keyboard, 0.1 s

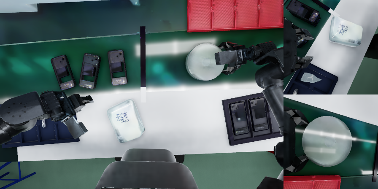R 324 850 86, -28 96 -5, -18 0 98, 98. L -291 768 -114, 14 98 -11, -83 6 -55, 65. Camera 861, -5 99 -9, 100 5 0

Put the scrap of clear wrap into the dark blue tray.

R> x2 L> d13 f1 w5 k1 q2 l1 z4
